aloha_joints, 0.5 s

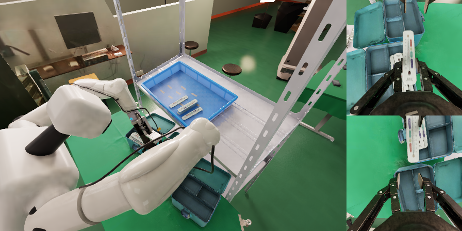R joints 155 -61 -139 43 -33 -91 -2, 419 -245 251, -1 24 -97, 100 6 0, 44. L joints -122 71 77 -76 74 68 -62, 421 -117 217, 6 -65 -76, -99 -12 3, 30. Camera 178 -517 1047, 44 54 -72, 77 -64 0
[-2.133, 1.244, 1.338, -1.333, 1.297, 1.192, -1.084, 0.30, 2.700, -1.061, -2.426, 0.758, -0.570, -1.581, -0.030, 0.44]

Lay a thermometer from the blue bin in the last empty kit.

[-2.095, 1.342, 1.351, -1.284, 1.336, 1.147, -1.049, 0.19, 2.700, -1.061, -2.426, 0.758, -0.570, -1.581, -0.030, 0.43]
